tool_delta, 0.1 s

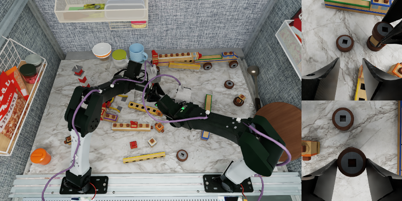R 118 777 412, 22 69 69, 96 -4 -26, 52. L 42 757 503, 94 30 -14, -12 -9 -99, 40. Camera 859, -2 84 54, 100 2 0

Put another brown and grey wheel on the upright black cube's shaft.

R474508508498492495459 L500500500500500500500
